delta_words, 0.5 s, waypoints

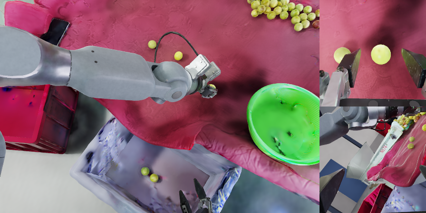R 69 717 26, -35 -17 92, 48 81 34, 101. L 170 787 365, 52 79 34, 55 0 -84, 56. Camera 1166, -1 94 34, 100 1 0

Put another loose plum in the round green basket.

R right 0 L right 7 down 35 away 2 tipaway 0 open 1
